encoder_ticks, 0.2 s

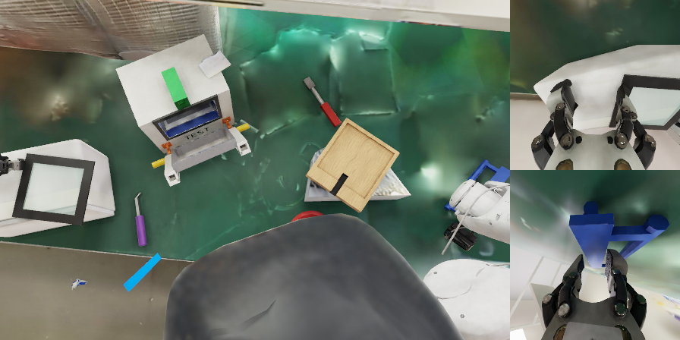R joints -37 11 -18 -111 -117 -46 29, 96 -619 34, -4 -54 -84, 85 42 -31, 39. L joints 8 -38 -14 -52 9 -23 -69, 552 458 203, 23 -9 -97, -37 -93 0, 75. Camera 179 -8 1038, 19 -7 -98, -34 -94 0
1622,2178,1840,789,712,1521,2374,39,2143,1611,1886,1454,2156,1791,1258,75

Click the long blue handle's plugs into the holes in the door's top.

1585,2175,1872,789,722,1529,2380,40,2149,1614,1887,1435,2154,1806,1256,91
